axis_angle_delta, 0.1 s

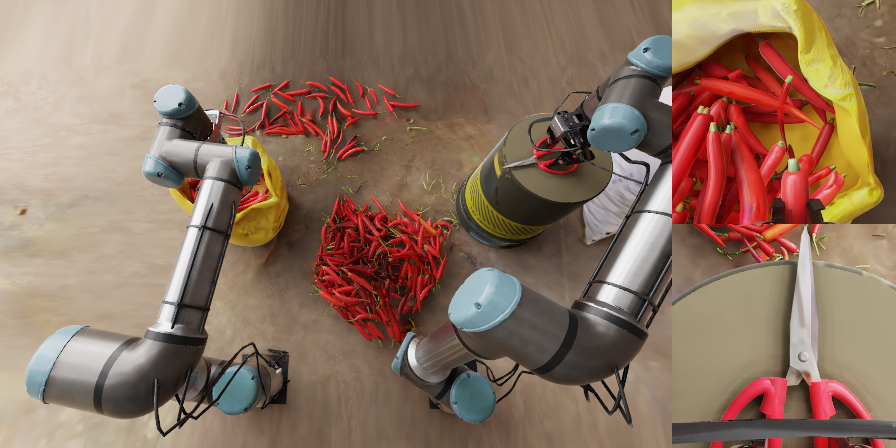R 588 -511 379, 0 0 -100, 96 27 0, 39. L 577 347 321, 2 -1 -100, -1 -100 1, 15. Camera 144 -4 1131, 32 6 -94, 2 -100 -6

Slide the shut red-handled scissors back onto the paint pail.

right position: 1.3 -4.8 0.0; rotation: -0.95 0.03 -0.30 0.1; gripper: 0.0
left position: 0.3 5.2 -5.2; rotation: 0.33 0.69 0.65 1.6; gripper: 0.0
